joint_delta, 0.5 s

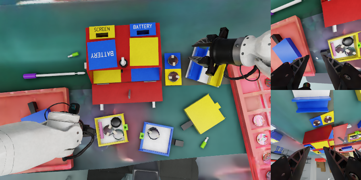R joints 36 -62 -82 -87 -79 15 -38, 494 -151 193, 23 62 -75, -94 34 0, 41. L joints -47 -58 81 -134 -160 14 36, 230 252 112, -3 15 -99, -14 -98 -15, 41. Camera 301 -1 868, 9 5 -99, 0 -100 -5

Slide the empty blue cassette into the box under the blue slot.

R500500500500500500500501 L320629793540606515409499
